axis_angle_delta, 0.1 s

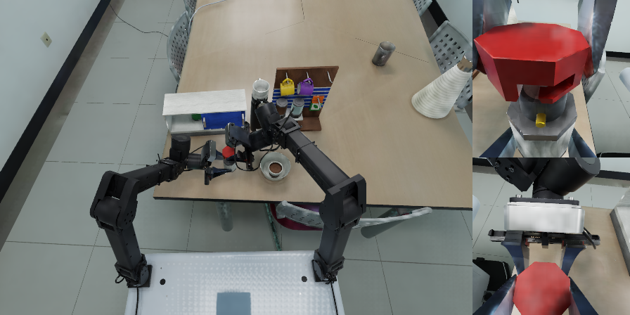R 352 -5 198, 1 81 -59, 100 0 1, 44. L 348 2 122, 0 -98 -22, -100 0 0, 44. Camera -88 -31 921, 50 0 -87, -3 -100 -2

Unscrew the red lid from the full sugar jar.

right position: -0.2 0.0 0.2; rotation: 0.74 -0.07 0.67 0.6; gripper: 3.2
left position: 0.0 0.0 0.0; rotation: -0.35 -0.91 0.22 0.1; gripper: 3.2
